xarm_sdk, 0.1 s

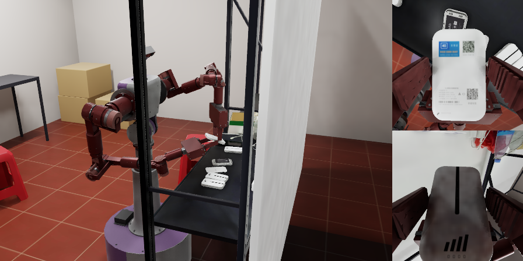R 454 -72 147, 79 56 25, -58 82 -2, 63. L 473 -60 173, 0 1 -100, 58 -82 -1, 62. Camera 938 -1681 816, -32 88 -34, 94 34 0
right.set_servo_cartesian([454.4, -72.4, 146.6, -3.5, 75.4, 31.9])
right.set_gripper_position(578)
left.set_servo_cartesian([472.6, -59.8, 172.8, -179.2, -0.2, 35.3])
left.set_gripper_position(572)

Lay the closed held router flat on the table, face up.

right.set_servo_cartesian([452.5, -69.9, 153.4, -2.5, 74.9, 32.9])
right.set_gripper_position(195)
left.set_servo_cartesian([471.0, -60.0, 171.3, -178.8, 0.2, 35.9])
left.set_gripper_position(698)
